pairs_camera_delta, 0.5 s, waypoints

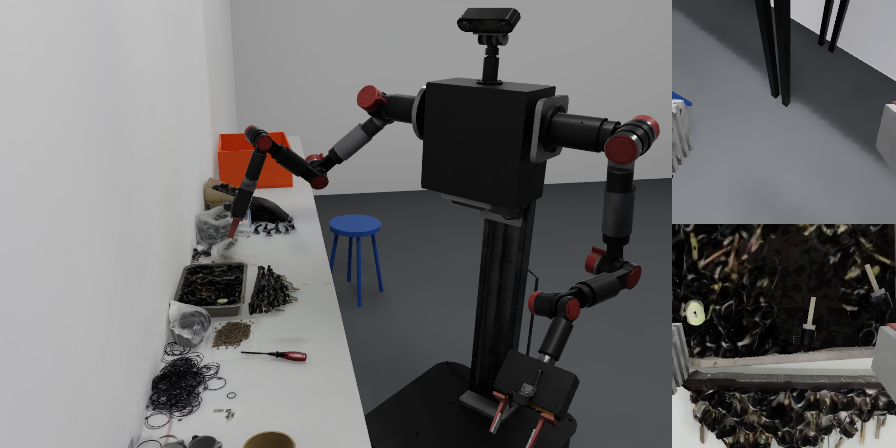R -320 17 1843, -36 89 28, -3 -31 95, 70. L 347 417 1164, -50 81 -29, -73 -21 65, 70. Base. Camera 872, 0 -94 -34

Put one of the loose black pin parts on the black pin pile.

R: position x=-10 y=+117 z=+70 rotation rx=+1.9 ry=+10.0 rz=-2.9 | L: rotation rx=+0.1 ry=+0.0 rz=+0.0 | base forward=+0 left=+0 turn_left=+0.0
